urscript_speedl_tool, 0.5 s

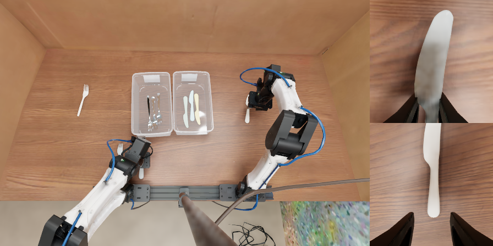R 363 823 361, -3 100 -2, 98 3 -18, 39. L -161 870 126, 0 96 28, 100 -1 1, 20. Camera 899, 4 95 32, 100 -4 0

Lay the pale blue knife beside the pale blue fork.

speedl(in_tool([-0.001, 0.000, 0.001, 0.00, 0.00, 0.00]), a=5) # right
rq_move(150) # right
speedl(in_tool([0.000, 0.000, 0.000, -0.01, 0.00, 0.01]), a=5) # left
rq_move(255) # left
